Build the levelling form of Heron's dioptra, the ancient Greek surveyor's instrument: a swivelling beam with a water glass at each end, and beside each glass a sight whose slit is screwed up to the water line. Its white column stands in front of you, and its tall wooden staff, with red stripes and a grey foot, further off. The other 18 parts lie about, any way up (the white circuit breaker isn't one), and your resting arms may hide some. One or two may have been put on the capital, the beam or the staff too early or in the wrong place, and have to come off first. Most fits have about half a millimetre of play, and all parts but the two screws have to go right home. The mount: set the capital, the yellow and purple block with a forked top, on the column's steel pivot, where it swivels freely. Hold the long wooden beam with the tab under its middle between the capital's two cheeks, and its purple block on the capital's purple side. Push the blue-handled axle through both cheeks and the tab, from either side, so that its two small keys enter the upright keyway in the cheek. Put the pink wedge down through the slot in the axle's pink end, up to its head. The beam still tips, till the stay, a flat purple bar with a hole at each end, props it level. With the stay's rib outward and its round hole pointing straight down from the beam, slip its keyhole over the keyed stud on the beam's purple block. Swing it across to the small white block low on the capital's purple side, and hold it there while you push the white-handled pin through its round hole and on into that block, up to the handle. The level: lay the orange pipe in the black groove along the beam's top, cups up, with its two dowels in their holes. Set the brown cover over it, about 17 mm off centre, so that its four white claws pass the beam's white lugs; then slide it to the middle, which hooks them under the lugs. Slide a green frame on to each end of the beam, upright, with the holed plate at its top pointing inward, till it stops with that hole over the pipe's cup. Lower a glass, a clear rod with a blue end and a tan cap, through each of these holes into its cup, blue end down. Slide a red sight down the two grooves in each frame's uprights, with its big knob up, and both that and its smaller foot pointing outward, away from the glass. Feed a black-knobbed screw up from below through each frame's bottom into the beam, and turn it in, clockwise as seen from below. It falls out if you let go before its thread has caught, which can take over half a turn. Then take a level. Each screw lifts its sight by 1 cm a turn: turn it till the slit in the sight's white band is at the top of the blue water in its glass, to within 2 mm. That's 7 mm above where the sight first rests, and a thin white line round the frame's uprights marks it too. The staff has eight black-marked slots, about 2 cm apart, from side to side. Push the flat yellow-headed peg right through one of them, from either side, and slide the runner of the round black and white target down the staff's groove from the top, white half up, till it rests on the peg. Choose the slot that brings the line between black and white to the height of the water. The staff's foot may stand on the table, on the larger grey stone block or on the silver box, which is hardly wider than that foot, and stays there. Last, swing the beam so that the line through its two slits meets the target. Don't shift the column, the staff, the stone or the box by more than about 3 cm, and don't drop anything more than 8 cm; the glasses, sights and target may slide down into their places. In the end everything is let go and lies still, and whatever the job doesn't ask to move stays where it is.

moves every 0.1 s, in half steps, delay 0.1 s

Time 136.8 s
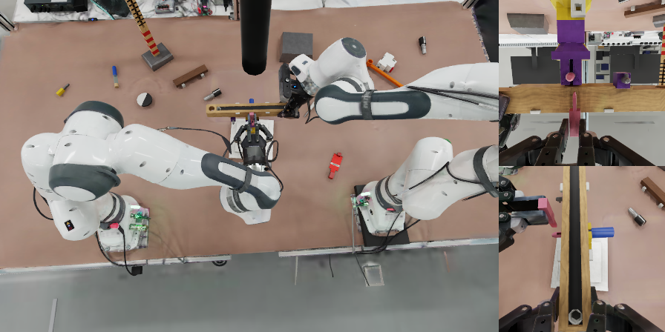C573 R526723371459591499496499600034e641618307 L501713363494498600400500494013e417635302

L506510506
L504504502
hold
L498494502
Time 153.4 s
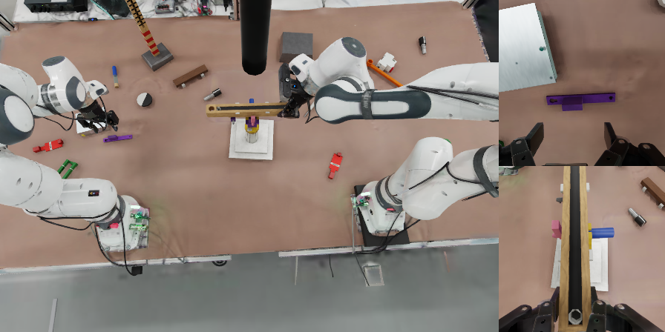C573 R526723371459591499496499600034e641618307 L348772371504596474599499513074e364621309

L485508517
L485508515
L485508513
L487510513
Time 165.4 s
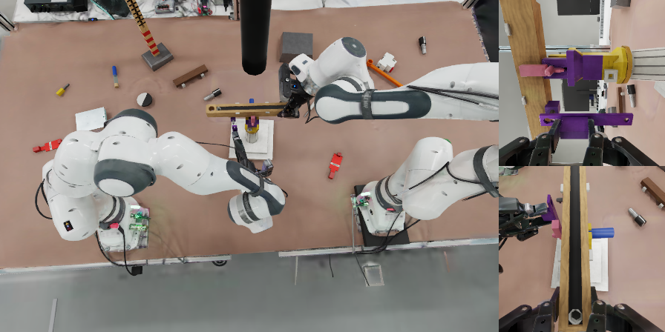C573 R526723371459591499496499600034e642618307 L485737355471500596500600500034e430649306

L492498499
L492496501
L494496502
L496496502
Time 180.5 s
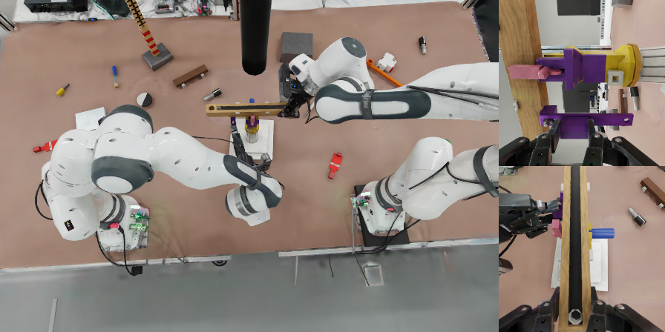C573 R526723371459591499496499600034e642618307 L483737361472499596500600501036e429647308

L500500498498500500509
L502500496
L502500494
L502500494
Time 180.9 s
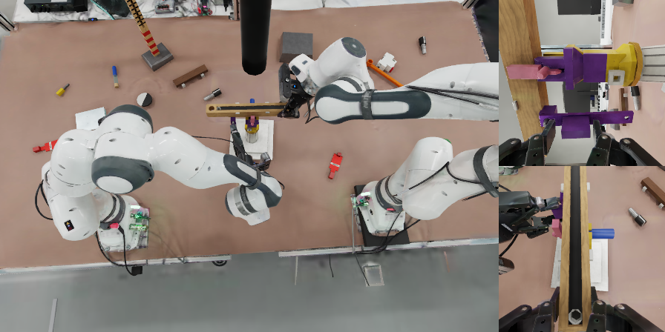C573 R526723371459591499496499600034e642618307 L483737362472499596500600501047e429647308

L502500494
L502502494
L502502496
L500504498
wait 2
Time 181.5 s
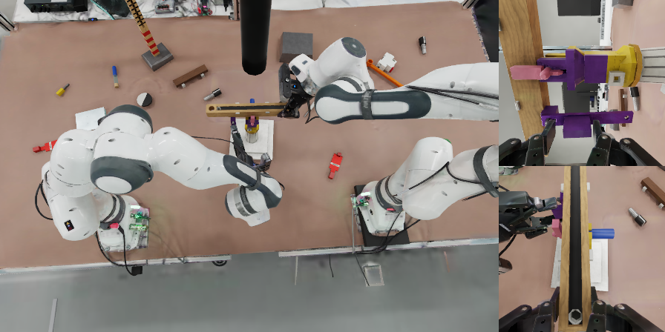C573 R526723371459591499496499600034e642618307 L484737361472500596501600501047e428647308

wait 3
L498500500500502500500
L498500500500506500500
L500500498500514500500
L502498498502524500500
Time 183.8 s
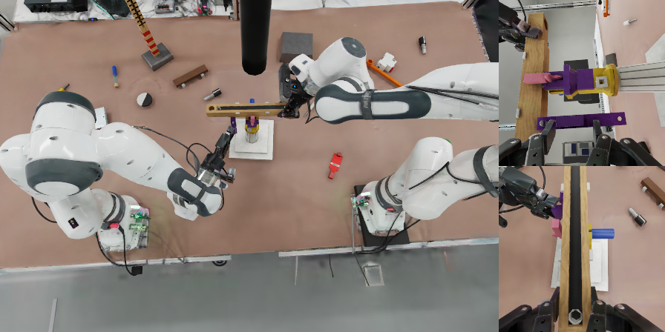C573 R526723371459591499496499600034e642618307 L482739361543499590495600503047e407628303

L518486499499508490500
L518486501499506490500
L518488501499506490500
L514490503499504492500
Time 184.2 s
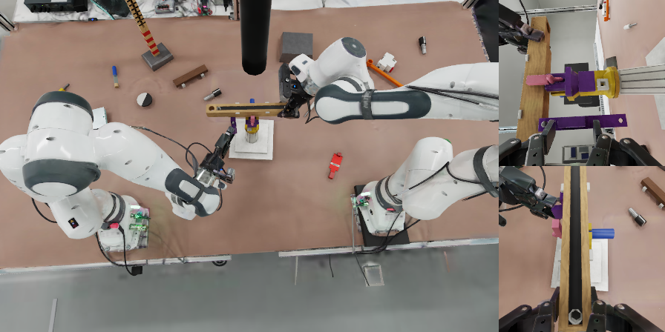C573 R526723371459591499496499600034e642618307 L483738360546499589497600503047e406628303

L510492503500502494500
L506496502
L506498502
L504500502
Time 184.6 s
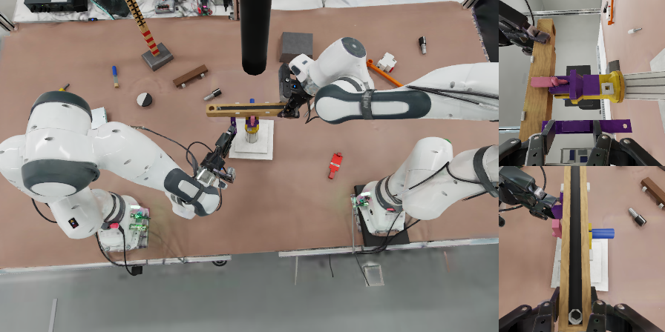C573 R526723371459591499496499600034e642618307 L484737360547498588500600503047e405628303

hold
hold
hold
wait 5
L502504502500500502460
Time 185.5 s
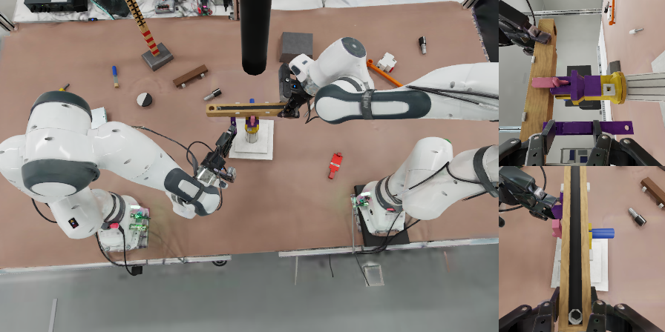C573 R526723371459591499496499600034e642618307 L485737361547498588500600503047e405628303

L502506504500500502460
L502508504500500502460
L502502504500500500466
L502502504500500500466
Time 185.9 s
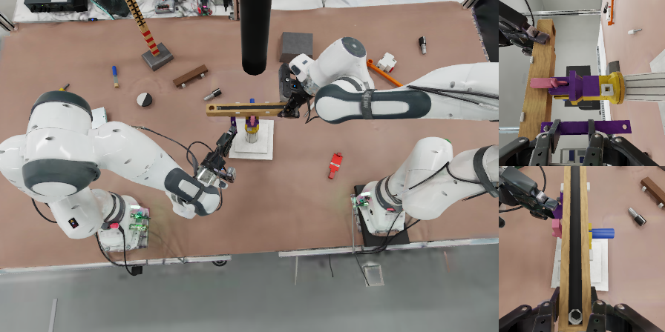C573 R526723371459591499496499600034e642618307 L485737360547498588500600502034e405628303

L502502504500500500466
L502502504
L502502504
L502502504
L502502504
L502502504
L502502504
L502502504
L502502504
L502502504
L502502504
L502502504
L502502504
L502502504
L502502504
L502502504
L502502504
L502502504
L502502504
L502500502498500496490
L504500502495500492490
L504498500493500486490
L506496498491500481490
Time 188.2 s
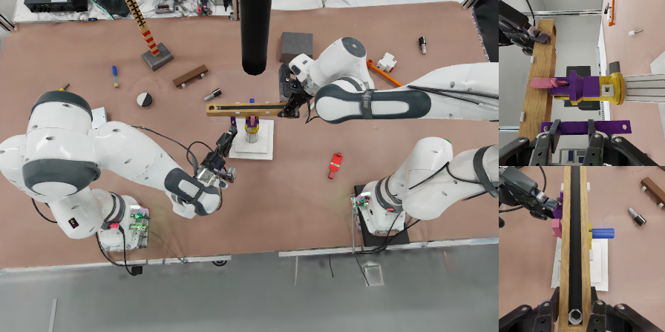C573 R526723371459591499496499600034e642618307 L485737360547498588502600501034e405628303

L506496496489500477490
L508496497490500473490
L508496497492500469490
L508496497494498468490
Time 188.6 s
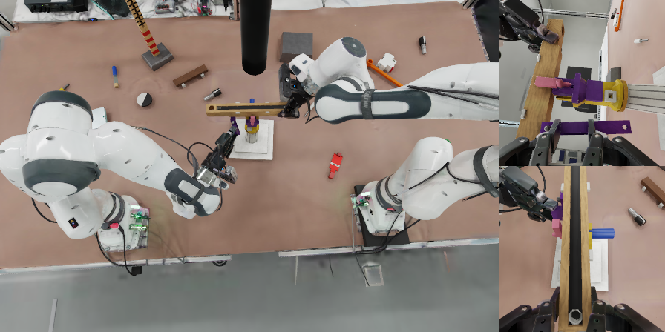C573 R526723371459591499496499600034e642618307 L486737360548497588512599496034e406628303

L508496497496498468490
L508496497498498468490
L508494497500498468490
L508494495500498468490
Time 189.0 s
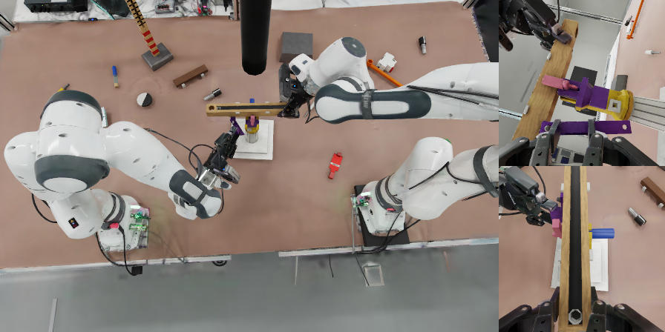C573 R526723371459591499496499600034e642618307 L487737360548491587527596494034e410631306

L508494495500498468490
L508494495500498468490
L508494497500498468490
L508494497502498472490
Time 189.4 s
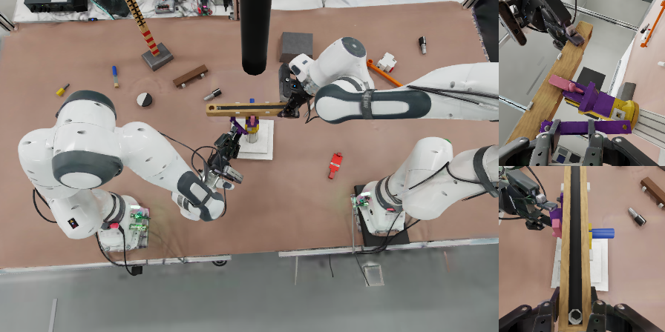C573 R526723371459591499496499600034e642618307 L488736360546484587541591495034e415635308

L506494498504496474490
L504496502505496480490
L504496504507494486490
L502498504507494490490
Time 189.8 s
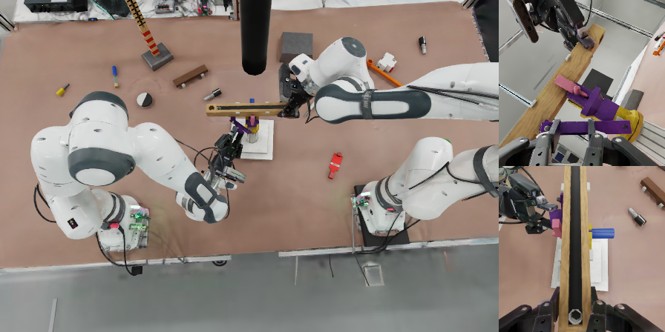C573 R526723371459591499496499600034e642618307 L489735360543478587552586497034e419639311

L500498504504494494490
L500498502502496496490
hold
hold
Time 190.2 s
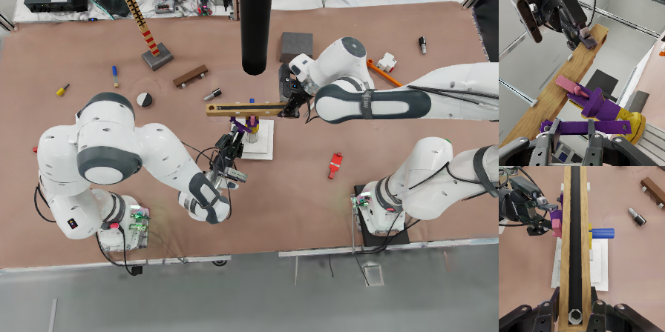C573 R526723371459591499496499600034e642618307 L490736360542474587553584499034e421641312

hold
hold
hold
hold
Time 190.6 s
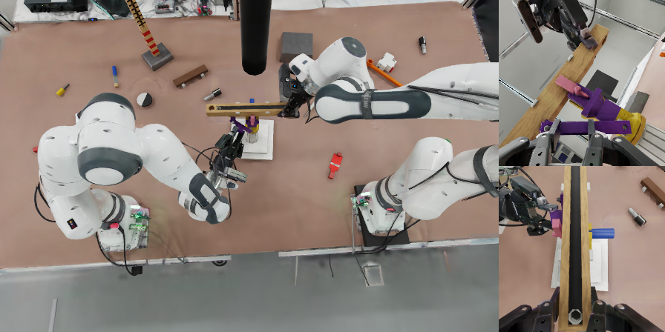C573 R526723371459591499496499600034e642618307 L490735360542474587554584499034e422641311

hold
hold
hold
hold
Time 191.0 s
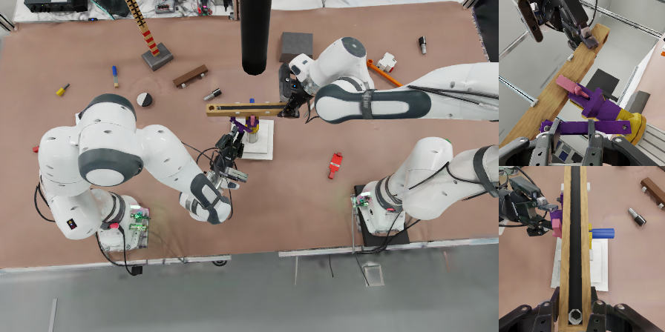C573 R526723371459591499496499600034e642618307 L490735360540474588554584500034e422642311

hold
hold
R500500500500500500526
R500500500500500500526
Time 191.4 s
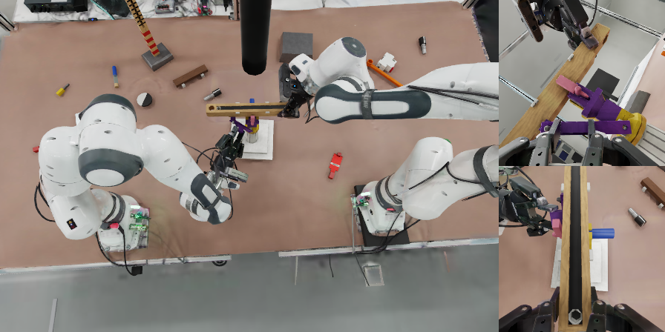C573 R526723371459591499496499600034e642618307 L490735360540474588554584500034e422642311

R500500500500500500526
R500500500500502500520
R500500500498502500507
hold
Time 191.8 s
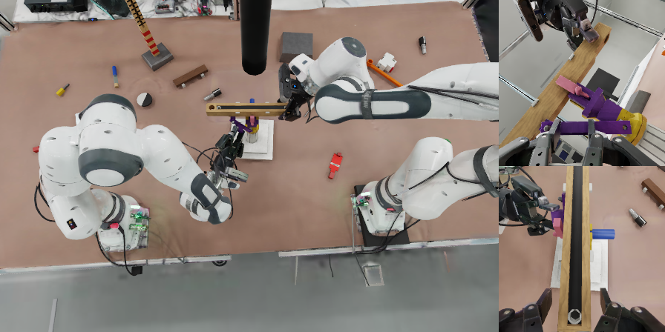C573 R526723371459591499495498600060e642618307 L490735360540474588555584500034e422642311

hold
hold
hold
hold
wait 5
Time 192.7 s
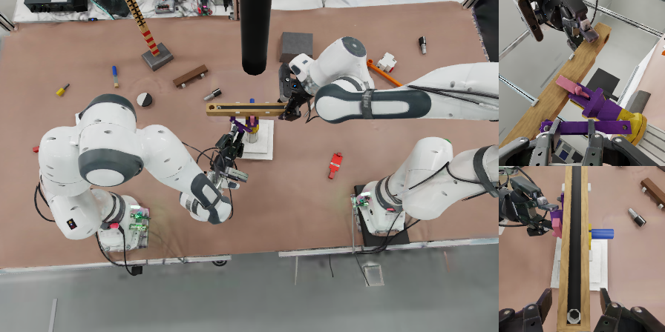C573 R526723371458591499495499600060e642618307 L490735360540474588555584500034e422642311

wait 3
R500494498
R504488498
R512470499
R522452499
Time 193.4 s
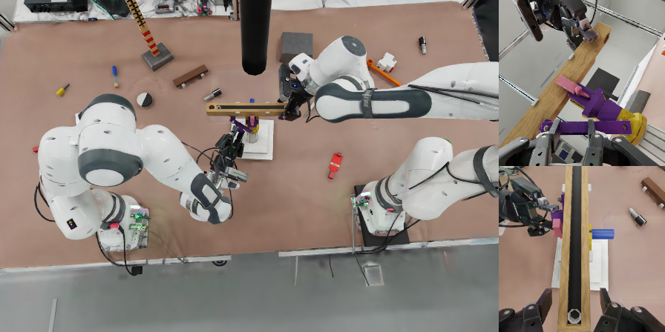C573 R526722371459591498496500600060e642618306 L490735361540474588555584500034e422642311

R538432508502498498500
R551420515506494494500
R568424536511484489500
R579436551513474483500
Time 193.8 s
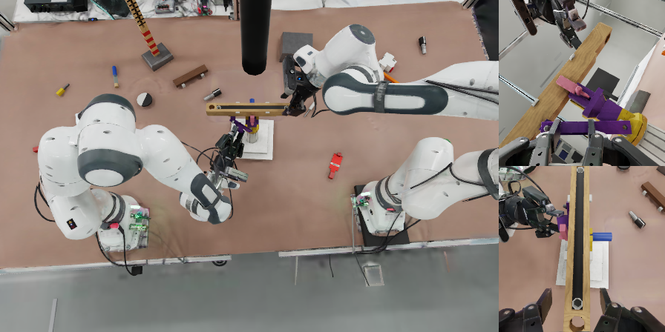C573 R529713371459591496493501600060e647619304 L490735361540474588555584500034e422641311

R589472576518460475500
R596506594520448471500
R595554606522442467500
R591590612522442463500
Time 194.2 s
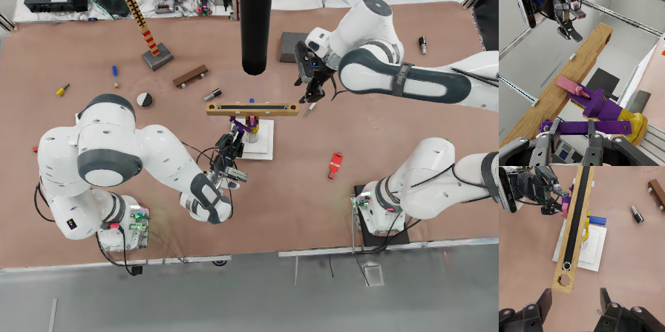C573 R543706379468595495474497597060e650620303 L490735361540474588555584500034e422641311

R581624609520444463500
R571644605520446463500
R564656598518450465500
R560660596520454467500
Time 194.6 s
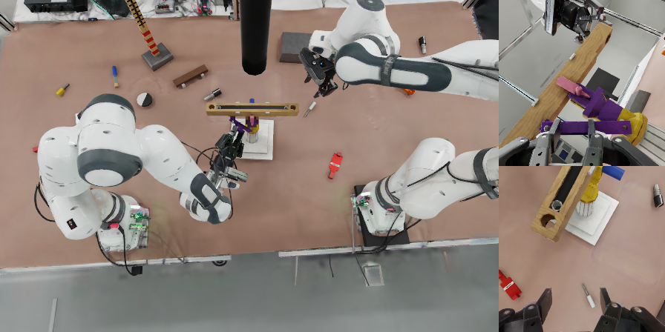C573 R555721392482598495449495586060e643619309 L490735361540474588554584500034e422641311

R556666590518458471500
R557670582518460473500
R555674574516462475500
R556676568516462477500
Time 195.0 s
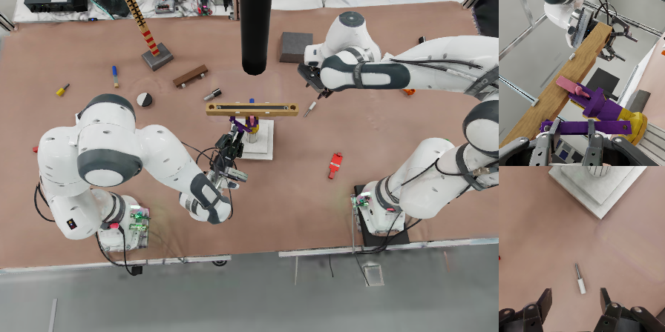C573 R564746404496600501432497573060e625620319 L489735360540474588554584500034e422641311

R548666559513466479500
R541656551509472483500
R528622538507478488500
R518592529505482492500
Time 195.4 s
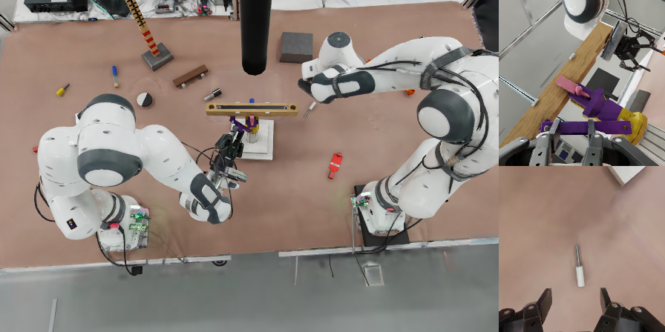C573 R570766410504600505423500564060e611624327 L489735360540474588554584500034e422641311

R507556522504488496500
R501530518502492498500
R497516514502494500500
R497512510502494502500
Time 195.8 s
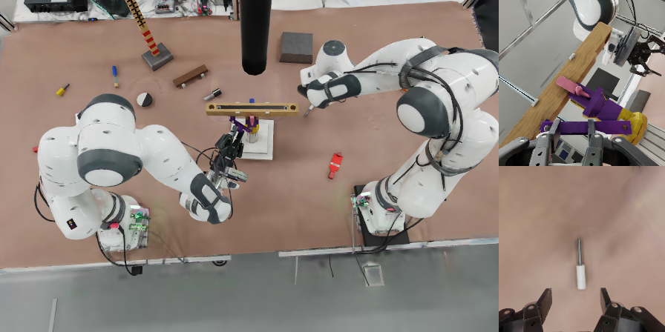C573 R572773412507600506421501561060e605627331 L489735360540474588554584500034e422641311

R500514506500494500500
R502516504500494500500
R502514506
R502512506
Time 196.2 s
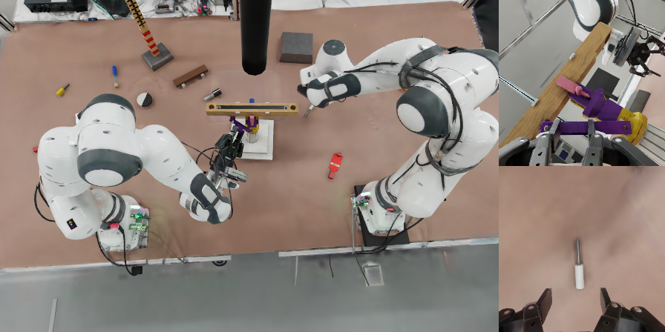C573 R571773412506600506420501560060e605627331 L489735360540474588554584500034e422641311

R502510504
R500506504
hold
hold
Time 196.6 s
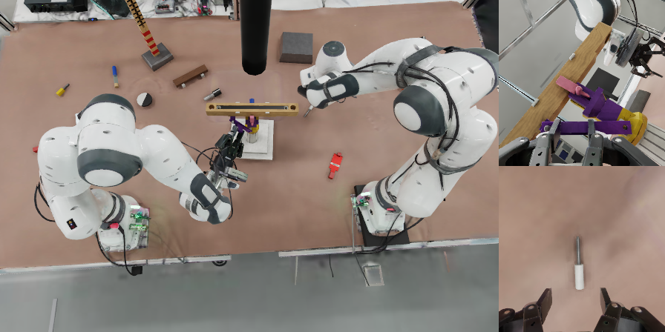C573 R572775413506600507419501559060e604628332 L489735360540474588554584500034e422641311

hold
hold
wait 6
R500498498500500500493
R500498498500500502493
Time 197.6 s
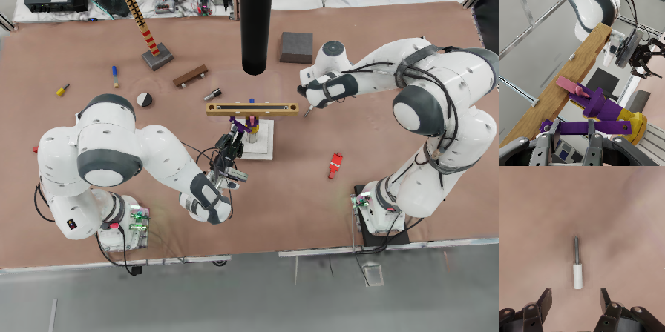C573 R572775413506600507419501559060e603628333 L490735360540474588554584500034e422641311

R500498498502500502493
R500498498
R500496496
R502498496
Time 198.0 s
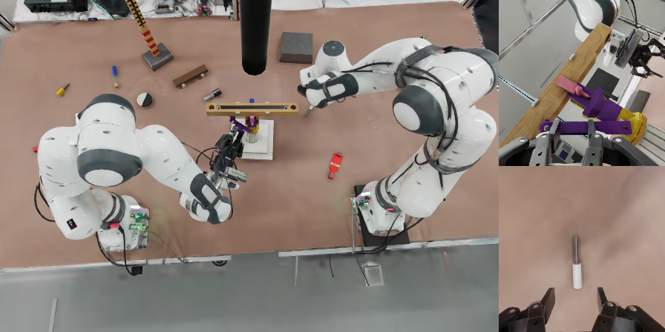C573 R571775413506600507419500559053e603628333 L490735360540474588554584500034e422641311

R502498494
R502498494
R502496494
R500496496
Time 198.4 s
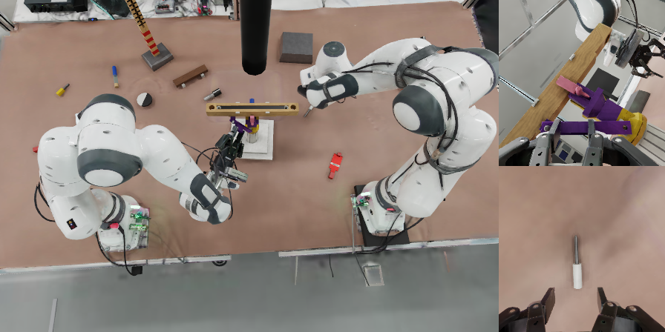C573 R572775413506600508419500559053e603628333 L490735360540474588554584500034e422641311

R500494496
R498494498
R500494498
R500496498
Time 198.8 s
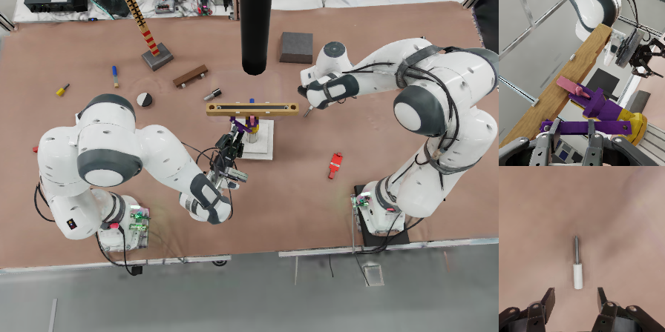C573 R572775413505600508419500559053e604628332 L490735360540474588554584500034e422641311

hold
hold
hold
hold
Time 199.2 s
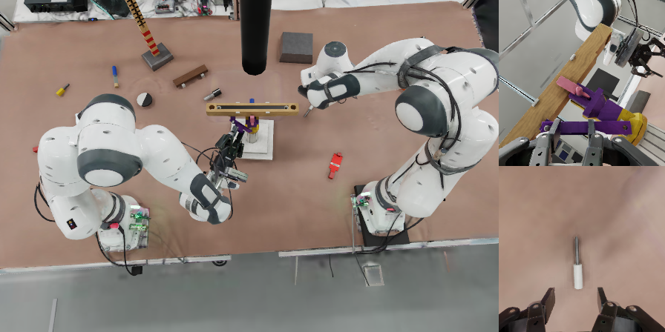C573 R572774413505600508419499559053e604628332 L490735360540474588554584500034e422641311

hold
R502506502
R502510502500502500500
R502522502
R502534504
R501546508
R501556510
R501560514
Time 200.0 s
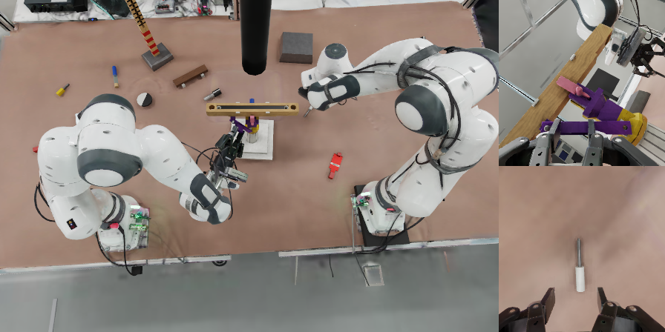C573 R572777412504600508419499559053e604628333 L490735360540474588554584500034e422641311

R501562516
R499558516
R497554518
R495548518
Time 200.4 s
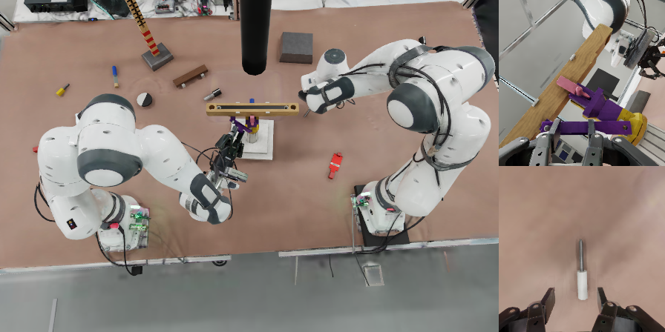C573 R573782411505600508419499559053e601631336 L490735360540474588554584500034e422641311

R495542520
R495536522
R495530522
R493526520
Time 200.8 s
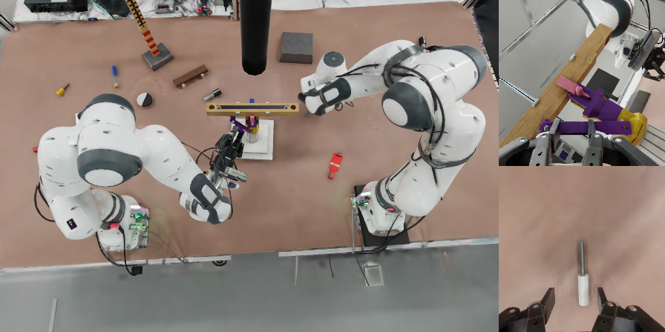C573 R573785411505600508419499559053e599632338 L490735360540474588554584500034e422641311

R493524520
R493524518
R495522516
R497518512
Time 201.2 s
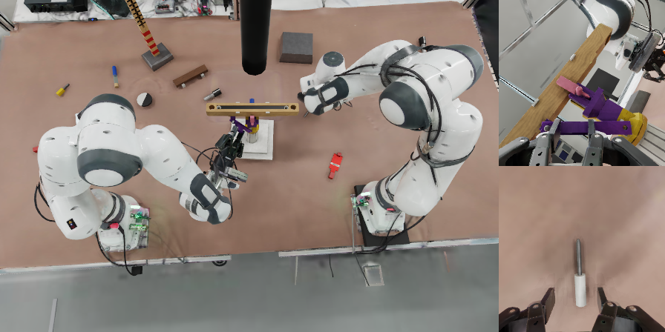C573 R573787413505600508420499560053e598633339 L490735360540474588554584500034e422641311

R497510508
hold
R500496500
R500492496
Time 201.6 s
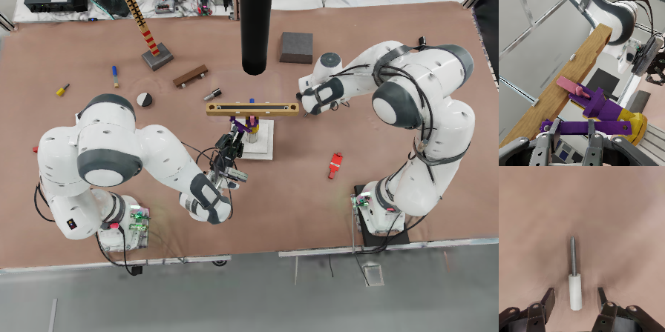C573 R572789414505600508420500560053e596636341 L490735360540474588554584500034e422641311

R500492496
R500492494
R500492494
R500492494
R500492494
R500492494
R500494494
R502494494
R505498492
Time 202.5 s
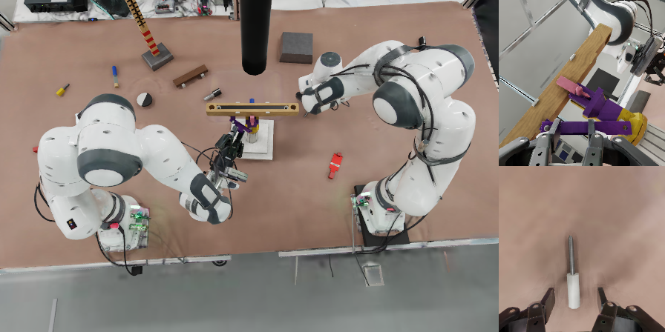C573 R572789415505600508420499560053e596635340 L490735360540474588554584500034e422641311

R505498492
R502500494
hold
hold
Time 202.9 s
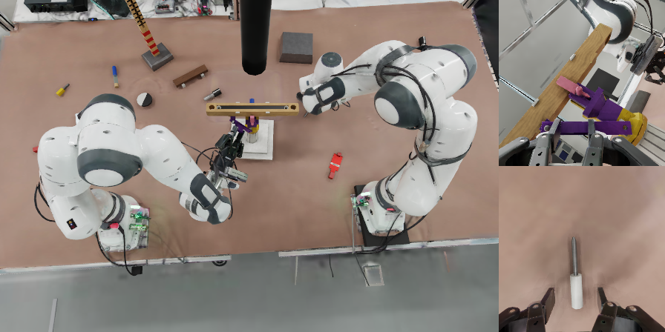C573 R572788414505600508420499560053e597635340 L490735360540474588554584500034e422641311

hold
hold
R500500502500500500460
R500500502500500500460
R500500502500500500460
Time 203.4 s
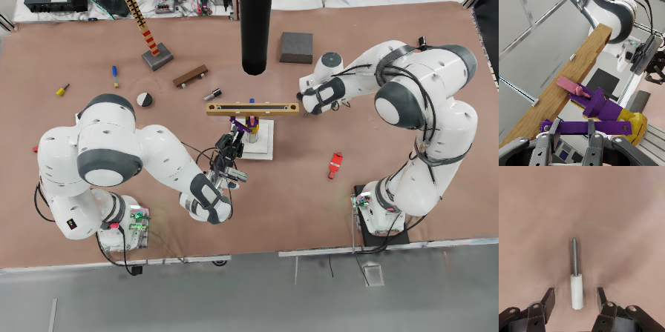C573 R572788414505600508420499560045e597635340 L490735360540474588554584500034e422641311

R500500502500500500462
R500500502500500500477
R500500502500500500486
R500500502500500500486
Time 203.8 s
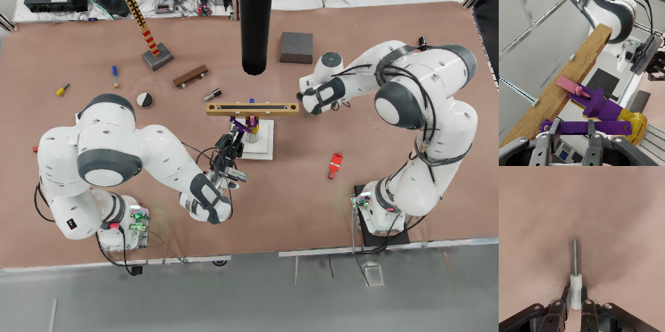C573 R572788414505600508420499560013e597635340 L490735360540474588554584500034e422641311

R500500502500500500486
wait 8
R500494502
R500486502
R500468498498502500490
R503450492494504500490
R507430478484512503490
R510418469478518507490
